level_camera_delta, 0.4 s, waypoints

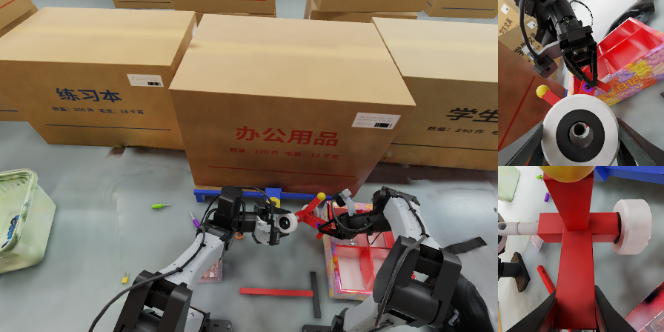R 240 719 325, -76 63 17, 61 62 49, 28. L 110 664 315, 97 22 9, -8 66 -75, 60. Camera 863, 1 79 62, 100 -1 0

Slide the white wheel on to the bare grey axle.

R500500500500500500472 L504505507500499500460
